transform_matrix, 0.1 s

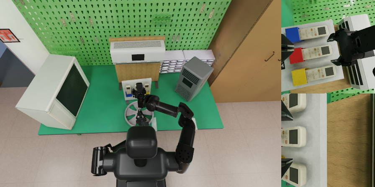R 621 19 295, 87 11 -48, 12 -99 0, 69. L 456 12 192, 97 18 17, 21 -96 -19, 0. Camera -94 -1 1394, 52 0 -86, 0 -100 0
right matrix: 0.480 0.120 0.869 0.621 0.056 -0.993 0.106 0.019 0.875 -0.002 -0.484 0.295; gripper: 0.069
left matrix: -0.128 0.213 0.969 0.456 -0.217 -0.959 0.182 0.012 0.968 -0.187 0.169 0.192; gripper: 0.000

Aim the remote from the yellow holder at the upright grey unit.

right matrix: 0.467 0.123 0.876 0.612 0.057 -0.992 0.109 -0.004 0.882 -0.001 -0.471 0.300; gripper: 0.070
left matrix: -0.128 0.212 0.969 0.456 -0.218 -0.959 0.181 0.012 0.968 -0.188 0.169 0.192
